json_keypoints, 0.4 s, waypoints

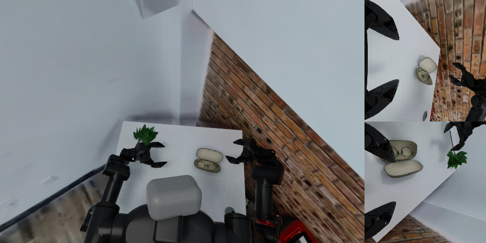R 446 -287 135, 37 64 -68, 88 -48 2, 92. L 399 70 94, 23 -88 -41, -96 -26 3, 92. Camera 33 -28 1309, 44 2 -90, 7 -100 2
{"right": {"points": [402.6, -363.9, 216.2, 397.2, -260.0, 134.1, 495.7, -314.2, 136.0]}, "left": {"points": [371.4, 175.7, 143.5, 344.5, 55.1, 95.7, 452.9, 84.7, 92.2]}}

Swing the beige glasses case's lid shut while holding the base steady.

{"right": {"points": [410.6, -360.6, 206.5, 387.8, -260.5, 122.7, 493.7, -298.2, 124.2]}, "left": {"points": [376.6, 125.9, 115.8, 325.7, 11.9, 71.5, 437.9, 18.0, 69.3]}}
